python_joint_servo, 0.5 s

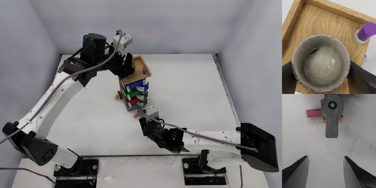R joints 71 76 33 2 38 28, 194 -33 89, 78 36 -51, 41 -91 0, 40. L joints -30 88 97 -38 17 7, 353 51 331, 57 -67 -47, -74 -67 4, 55. Camera -109 9 852, 53 -2 -85, -2 -100 1
right.servo_j([1.232, 1.322, 0.578, 0.033, 0.665, 0.494])
right.gripper.move(0.040)
left.servo_j([-0.528, 1.541, 1.684, -0.669, 0.301, 0.121])
left.gripper.move(0.055)

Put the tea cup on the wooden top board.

right.servo_j([1.234, 1.328, 0.561, 0.056, 0.699, 0.499])
right.gripper.move(0.041)
left.servo_j([-0.543, 1.504, 1.570, -0.535, 0.272, 0.128])
left.gripper.move(0.014)
